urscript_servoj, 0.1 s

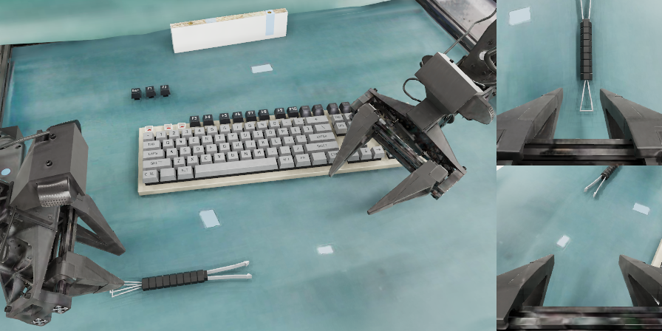R joints 17 17 50 -5 -43 -9, -144 -36 69, -32 85 -41, 88 43 20, 61. L joints -65 -4 66 -99 -34 48, -173 257 51, -5 -64 -77, -100 8 0, 33. Camera -447 179 487, 65 -17 -74, -24 -97 1
servoj([0.2916, 0.3048, 0.8720, -0.0841, -0.7523, -0.1606]) # right
rq_move(0) # right
servoj([-1.1352, -0.0768, 1.1525, -1.7262, -0.5954, 0.8319]) # left
rq_move(118) # left

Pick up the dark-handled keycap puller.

servoj([-1.1346, -0.0714, 1.1463, -1.7211, -0.5912, 0.8357]) # left
rq_move(120) # left
